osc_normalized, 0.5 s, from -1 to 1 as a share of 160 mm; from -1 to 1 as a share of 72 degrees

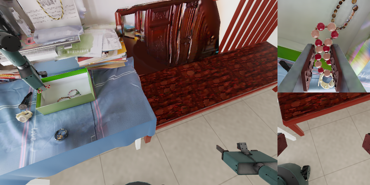R 352 -408 30, 63 3 -77, 2 -100 -2, 86. L 629 487 119, 0 1 -100, -77 -63 0, 16. Base. Camera 210 0 653, 58 0 -81, 0 -100 0

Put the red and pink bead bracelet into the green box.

[0.000, 0.000, 0.000, 0.000, 0.000, 0.000, -1.00, 0.039, -0.013, -0.316, -0.005, -0.009, 0.002, 1.00, 0.000, 0.000, 0.000]
